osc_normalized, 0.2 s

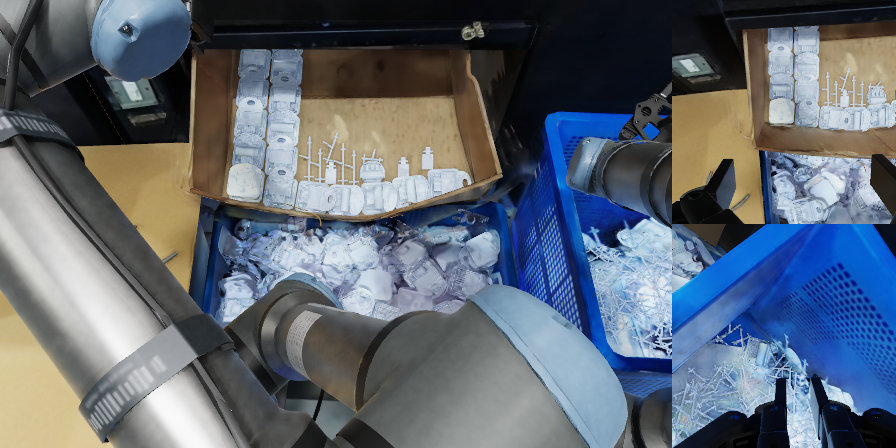R 446 -480 171, 47 -3 -88, 66 -66 37, 18. L 374 281 485, 52 3 -86, 1 -100 -3, 88. Camera -146 22 856, 55 5 -83, 5 -100 -3

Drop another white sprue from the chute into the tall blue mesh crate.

[0.032, 0.208, 0.177, 0.000, 0.000, 0.000, 0.60, 0.000, 0.000, 0.000, 0.000, 0.000, 0.000, -1.00]
